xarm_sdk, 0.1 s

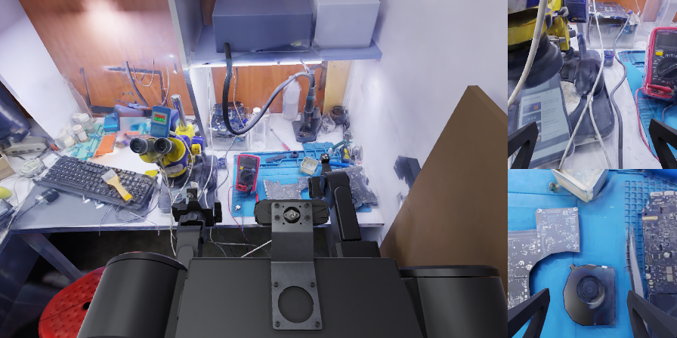R 536 -174 53, 51 4 -86, 7 -100 0, 69. L 448 232 107, 95 2 -32, 2 -100 0, 99. Camera -126 40 865, 69 2 -73, 1 -100 -2
right.set_servo_cartesian([535.8, -173.8, 52.7, 180.0, -30.9, 4.0])
right.set_gripper_position(590)
left.set_servo_cartesian([448.3, 232.5, 106.9, 179.5, -71.3, 1.8])
left.set_gripper_position(843)

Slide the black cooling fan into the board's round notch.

right.set_servo_cartesian([533.0, -174.0, 40.7, 180.1, -30.1, 3.9])
right.set_gripper_position(586)
left.set_servo_cartesian([448.4, 232.5, 107.0, 179.5, -71.3, 1.8])
